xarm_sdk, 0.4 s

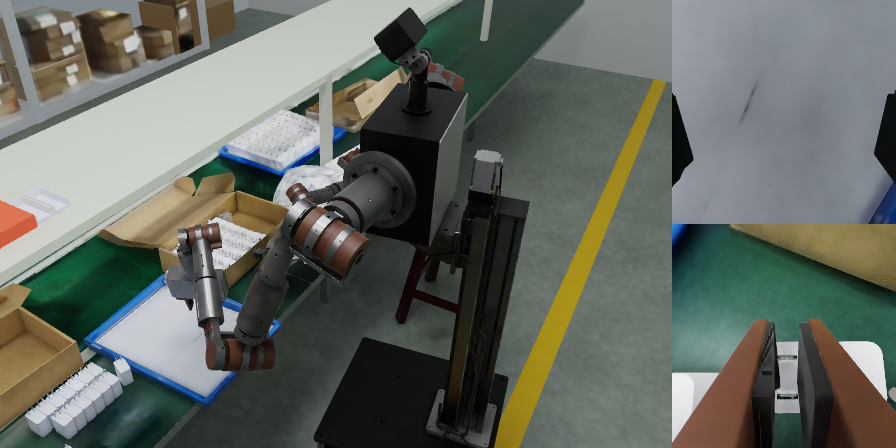R 530 3 72, 56 16 -82, 27 -96 0, 7. L 559 259 136, 7 -25 -97, -96 -27 0, 70. Base. Camera -246 1325 1286, 30 -77 -56, -93 -37 0
right.set_servo_cartesian([529.9, 2.9, 71.8, -180.0, -35.3, 15.9])
right.set_gripper_position(87)
left.set_servo_cartesian([559.4, 259.4, 135.6, -179.8, -15.0, -74.2])
left.set_gripper_position(822)
base.move(0.0, 0.0, 0.0)

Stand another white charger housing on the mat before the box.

right.set_gripper_position(283)
left.set_servo_cartesian([559.4, 259.6, 135.4, -179.8, -15.0, -74.1])
left.set_gripper_position(820)
